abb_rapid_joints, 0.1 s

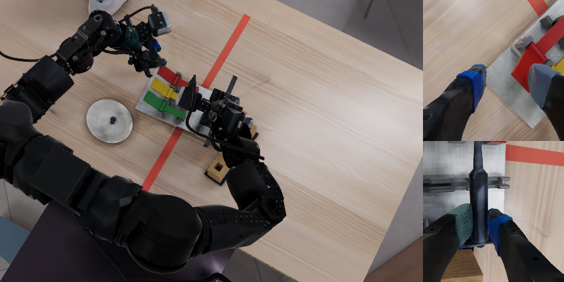R joints 40 34 -67 77 6 35 -30, 332 -62 83, 33 33 -88, 93 6 37, 13. L joints -31 -22 25 65 -38 -29 59, 373 104 102, 31 -43 -85, -64 -75 14, 33. Camera -54 -264 1370, 23 13 -96, 48 -88 0
T_ROB_R: MoveAbsJ [40.0,33.6,-67.4,77.1,5.9,34.9,-29.6], vmax, fine, tool0;
T_ROB_R: g_MoveTo 13.1;
T_ROB_L: MoveAbsJ [-30.8,-22.0,25.1,65.3,-37.5,-29.0,59.2], vmax, fine, tool0;
T_ROB_L: g_MoveTo 33.0;

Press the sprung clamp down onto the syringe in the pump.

T_ROB_R: g_MoveTo 0.0;
T_ROB_L: MoveAbsJ [-30.2,-22.1,25.4,64.1,-36.3,-29.7,56.7], vmax, fine, tool0;
T_ROB_L: g_MoveTo 34.3;
